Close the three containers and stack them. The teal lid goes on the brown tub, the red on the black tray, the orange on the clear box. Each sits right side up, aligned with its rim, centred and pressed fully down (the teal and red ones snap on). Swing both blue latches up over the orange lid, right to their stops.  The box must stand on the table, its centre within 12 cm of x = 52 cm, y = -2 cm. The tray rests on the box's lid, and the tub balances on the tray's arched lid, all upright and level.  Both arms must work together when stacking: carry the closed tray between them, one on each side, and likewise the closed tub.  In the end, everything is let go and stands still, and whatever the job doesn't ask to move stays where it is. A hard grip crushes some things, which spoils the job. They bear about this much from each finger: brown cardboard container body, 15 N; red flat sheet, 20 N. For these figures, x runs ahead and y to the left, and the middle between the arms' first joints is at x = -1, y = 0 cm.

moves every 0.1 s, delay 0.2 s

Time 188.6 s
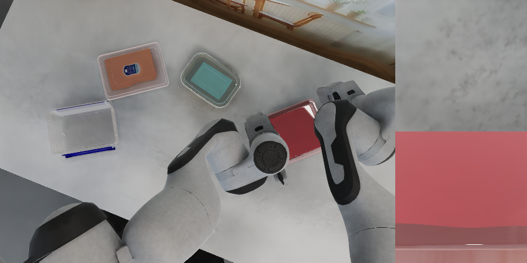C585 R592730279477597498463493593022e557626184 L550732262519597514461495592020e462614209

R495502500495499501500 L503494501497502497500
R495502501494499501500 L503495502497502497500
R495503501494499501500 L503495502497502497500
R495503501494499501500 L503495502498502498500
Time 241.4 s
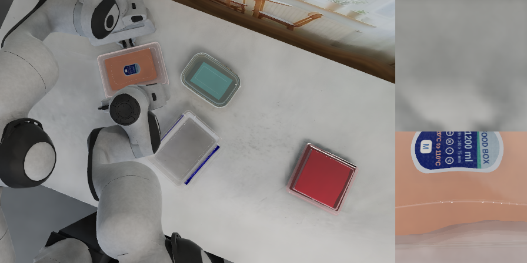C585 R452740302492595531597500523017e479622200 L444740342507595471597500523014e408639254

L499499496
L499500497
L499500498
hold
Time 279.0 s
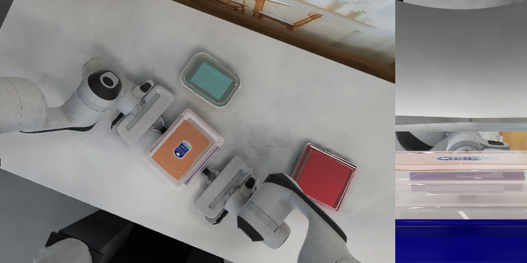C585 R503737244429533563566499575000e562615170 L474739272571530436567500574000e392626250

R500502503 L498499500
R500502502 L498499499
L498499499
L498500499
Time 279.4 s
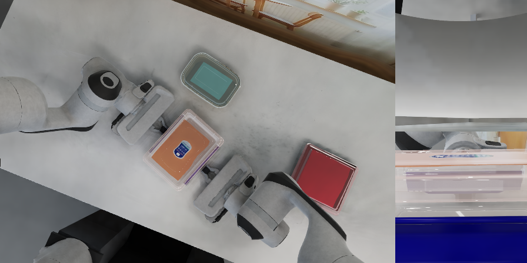C585 R503738245429532563567500574000e563616170 L474739272571530436567500574000e392626250

L498500499
L498500499
L498500499
L498499499
R498501501 L500499498
R496501503501500501500 L502500496499501501500
R495501504 L504500495
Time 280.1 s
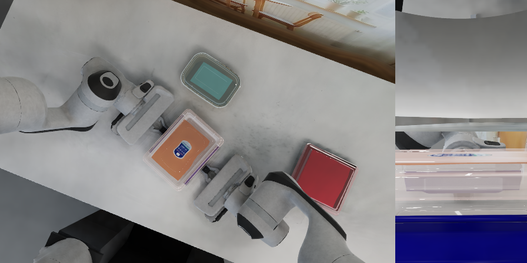C585 R503738245429532564567500574000e563617170 L473738272571530436567500574000e392626250

R493500506 L506500494
R492500507 L507500494
R490500508 L507500493
R500500500 L500500500500500500500
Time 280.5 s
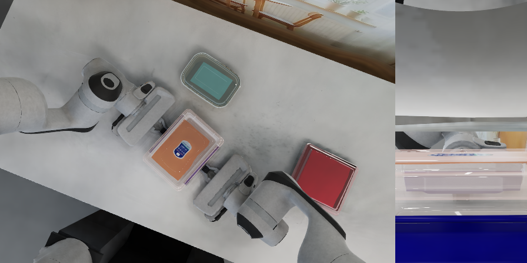C585 R502738246429531563567499575000e563617171 L474738271570530436568500574000e391626250

R500500500 L500500500
R505500496
R505500496
R507499494 L495499504
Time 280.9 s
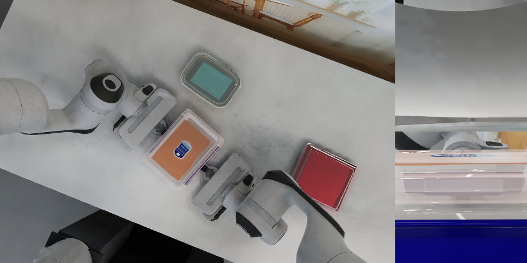C585 R502738246429531563566499575000e563618171 L475738270570530436568500574000e391626250

R509499492 L491498508
R512498490 L488498510
R514498488 L487497512
R516497486 L488497512
R517497485 L489496512
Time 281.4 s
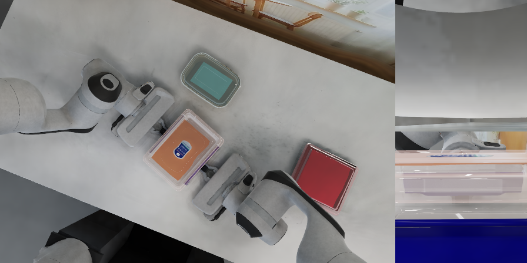C585 R502738246429530564567499574000e563618171 L473739272571531437567499574000e390626250

R516496485 L492496509
R512497488 L496498505
R508498491 L500499501
R504498493 L502500498
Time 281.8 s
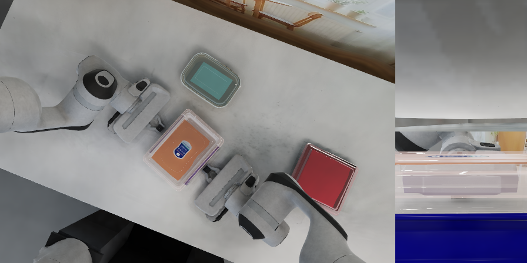C585 R504738245429529565567499574000e564618170 L471738274571531437566498575000e389626249

R502499495 L505500496
R501499496 L505501495
R501499496 L505500496
R501499496 L503500497
R501499496 L502499499
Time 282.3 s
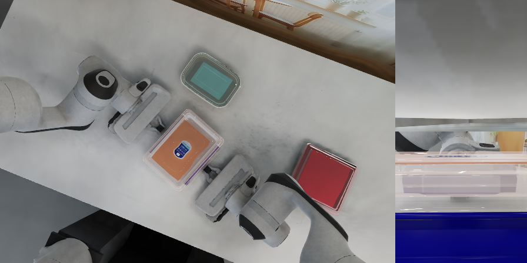C585 R504738245429529565567499574000e564618170 L472738273571531437567499574000e389627249

R501499496
R501499496
R501499496
R501499496
R501499496
R501499496
R500499497
R500499498
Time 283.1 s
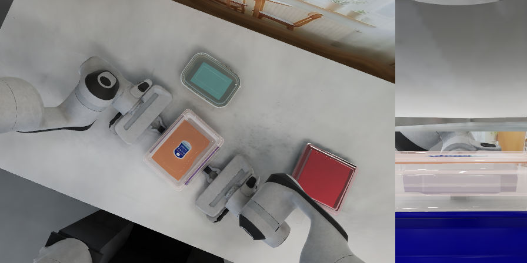C585 R504738245430530564567499574000e564617170 L472738272571530436568499574000e390627250

L499500502
L499500502
R498499501
R498499501
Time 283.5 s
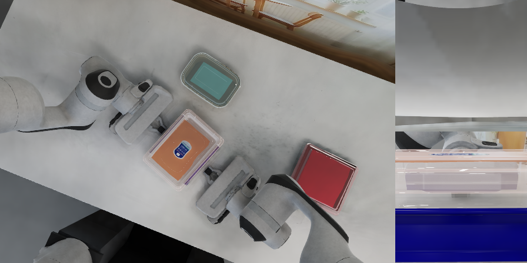C585 R505738244430531564567499574000e563616169 L472738273570530435568499573000e390627250

R498499501
R498499501
R498499501
R498499501
R500498500 L499498502
R502497499 L498497503
R504496497 L496495505
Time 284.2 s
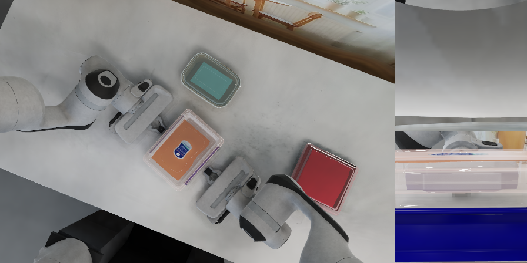C585 R505738244429531564567500574000e563616169 L472738273570530435568500574000e390627250

R506495496 L495494505
R505496498 L496496503
R503497500 L498498501
R500498503 L500499497
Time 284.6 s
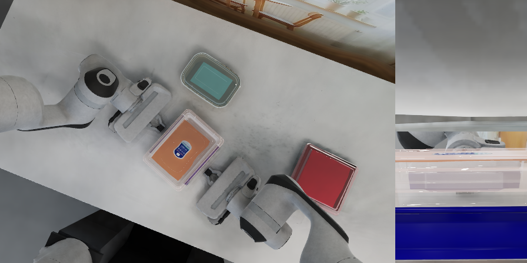C585 R505738243429532563566500575000e563616169 L471738274570530435568500574000e390627250

R497499505 L503500495
R497499505 L503500494
R497499505 L503500495
R498499505 L502500495
R499499505 L501500496
